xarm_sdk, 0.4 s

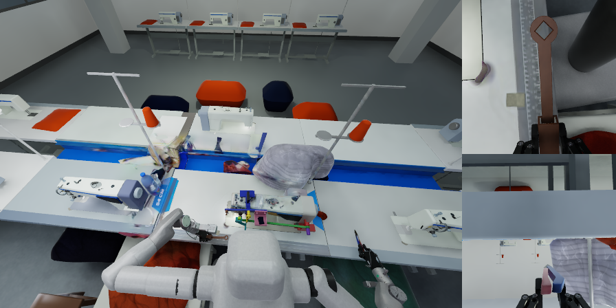R 187 -700 60, 91 -9 -41, 9 100 0, 17. L 250 214 63, -8 -49 -87, -99 15 1, 23. Camera -42 72 1210, 64 0 -77, -1 -100 -1
right.set_servo_cartesian([186.6, -700.1, 60.2, -179.5, 65.9, 175.1])
right.set_gripper_position(210)
left.set_servo_cartesian([249.5, 213.5, 63.5, 179.6, -29.9, -98.2])
left.set_gripper_position(274)

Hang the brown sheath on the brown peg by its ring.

right.set_servo_cartesian([241.2, -636.6, 95.4, -212.0, 68.3, 152.5])
right.set_gripper_position(35)
left.set_servo_cartesian([249.5, 213.5, 63.5, 179.6, -30.0, -98.1])
left.set_gripper_position(137)
